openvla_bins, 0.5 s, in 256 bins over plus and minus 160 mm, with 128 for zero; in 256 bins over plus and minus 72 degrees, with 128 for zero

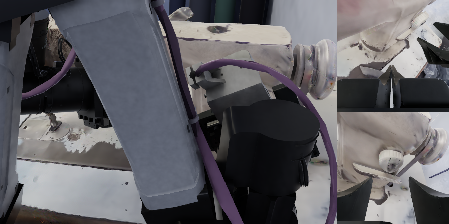R 131 18 485, 15 -56 81, 87 -32 -38, 64. L -33 0 504, 85 -6 52, 52 9 -85, 0. Camera 421, 1 -82 -57

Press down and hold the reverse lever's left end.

128 128 128 128 128 128 187 159 126 130 145 134 145 0
